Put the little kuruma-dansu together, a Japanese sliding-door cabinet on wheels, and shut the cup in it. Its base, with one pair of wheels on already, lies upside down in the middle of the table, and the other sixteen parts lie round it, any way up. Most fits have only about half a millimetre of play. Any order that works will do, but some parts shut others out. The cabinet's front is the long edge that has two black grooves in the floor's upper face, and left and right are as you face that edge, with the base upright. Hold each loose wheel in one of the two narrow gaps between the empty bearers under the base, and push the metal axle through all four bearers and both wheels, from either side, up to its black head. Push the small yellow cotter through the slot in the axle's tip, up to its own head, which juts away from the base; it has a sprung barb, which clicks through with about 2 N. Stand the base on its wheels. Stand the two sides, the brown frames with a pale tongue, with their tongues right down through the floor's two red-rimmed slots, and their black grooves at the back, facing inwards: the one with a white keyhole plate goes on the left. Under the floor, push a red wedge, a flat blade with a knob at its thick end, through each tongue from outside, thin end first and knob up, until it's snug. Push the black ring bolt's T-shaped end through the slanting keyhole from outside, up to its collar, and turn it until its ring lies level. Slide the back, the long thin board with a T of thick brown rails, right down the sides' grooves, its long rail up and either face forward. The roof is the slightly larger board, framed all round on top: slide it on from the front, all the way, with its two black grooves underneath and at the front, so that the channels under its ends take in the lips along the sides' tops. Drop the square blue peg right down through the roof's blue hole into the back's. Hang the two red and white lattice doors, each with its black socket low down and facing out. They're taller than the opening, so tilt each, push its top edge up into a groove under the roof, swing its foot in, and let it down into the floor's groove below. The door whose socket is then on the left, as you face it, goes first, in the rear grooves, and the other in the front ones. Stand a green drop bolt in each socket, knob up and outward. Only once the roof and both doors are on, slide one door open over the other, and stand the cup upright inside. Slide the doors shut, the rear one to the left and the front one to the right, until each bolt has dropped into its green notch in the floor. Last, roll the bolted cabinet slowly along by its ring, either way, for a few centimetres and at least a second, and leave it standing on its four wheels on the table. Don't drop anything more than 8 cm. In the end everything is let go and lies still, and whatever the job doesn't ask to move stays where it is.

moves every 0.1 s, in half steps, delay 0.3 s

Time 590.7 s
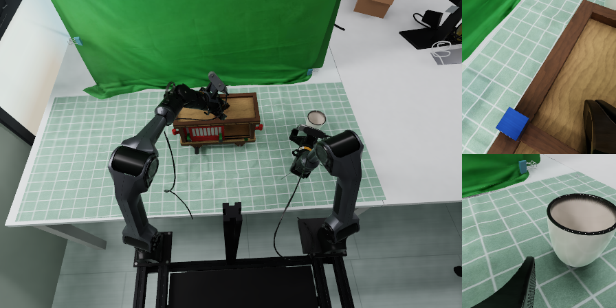C561 R586721396538533586591500460094 L501689402560569539554501416000

R516512531 L498506498
R521516544 L500506498
R519518546 L500504498
R508516531 L498506498
R506518527 L498506498
R506518527 L498506498
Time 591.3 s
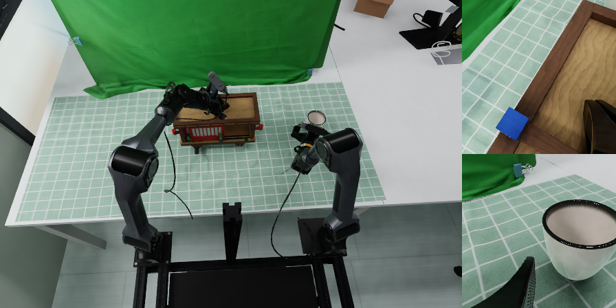C561 R589723402540531586590501457094 L501689402560569539554501416000

R508516529 L498506498
R502514520 L498506498
R501514516496498498500 L500506498
R501514514 L500506498
R503512516 L500506498
